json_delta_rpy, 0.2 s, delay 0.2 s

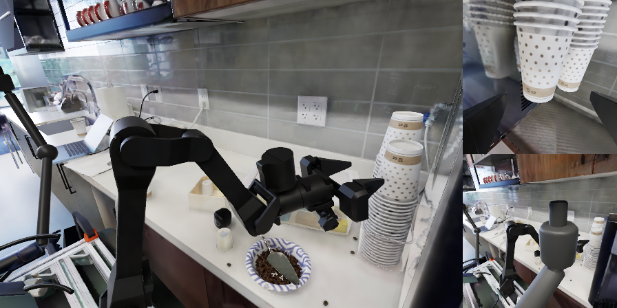R 436 -234 250, 80 -58 16, 60 80 -6, 86. Camera -52 -325 493, 68 62 -40, 66 -75 -6

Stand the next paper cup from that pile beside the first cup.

{"arm": {"position": {"x": 1.2, "y": 0.7, "z": -0.5}}}
